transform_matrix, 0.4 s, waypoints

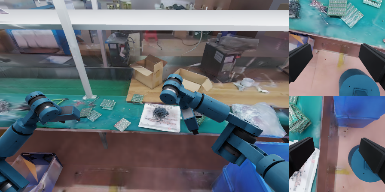R 485 -243 195, 0 -44 -90, -100 0 0, 72. L 556 399 161, 44 6 -90, 15 -99 0, 72. Base. Camera 61 0 746, 77 0 -64, -1 -100 0
right matrix: 0.003 -1.000 0.004 0.485 -0.900 -0.004 -0.436 -0.243 0.436 -0.003 -0.900 0.195; gripper: 0.072
left matrix: 0.888 0.150 0.435 0.556 0.135 -0.989 0.065 0.399 0.440 0.001 -0.898 0.161; gripper: 0.072
base: 0.000 0.000 0.000

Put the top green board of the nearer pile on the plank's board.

right matrix: 0.004 -1.000 0.004 0.485 -0.901 -0.005 -0.435 -0.243 0.435 -0.002 -0.901 0.195
left matrix: 0.887 0.151 0.436 0.556 0.137 -0.988 0.064 0.399 0.441 0.003 -0.898 0.161
base: 0.016 -0.012 0.000
